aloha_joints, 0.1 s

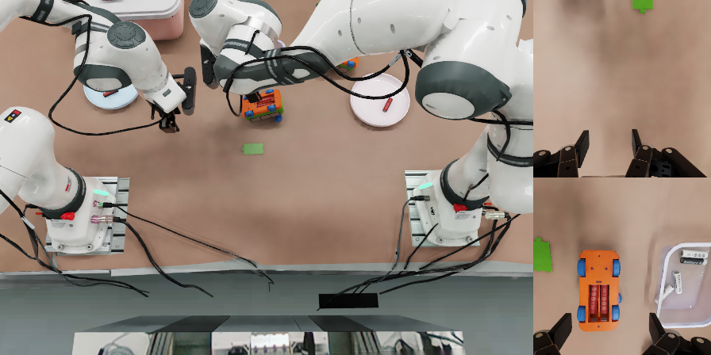R joints 75 29 -12 -98 -5 115 -29, 297 9 137, 6 -26 -96, 99 9 4, 88. L joints 63 33 -102 -161 50 141 6, 214 249 94, -4 -3 -100, -100 1 4, 54. Camera -242 -14 1030, 28 0 -96, -2 -100 -1
[1.107, 0.576, -1.775, -2.813, 0.867, 2.455, 0.103, 0.61, 1.312, 0.513, -0.205, -1.704, -0.092, 2.003, -0.501, 0.99]

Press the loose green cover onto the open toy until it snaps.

[0.624, 0.407, -1.547, -2.657, 0.725, 2.530, 0.000, 0.60, 1.234, 0.207, -0.182, -2.183, 0.108, 2.467, -0.675, 1.00]
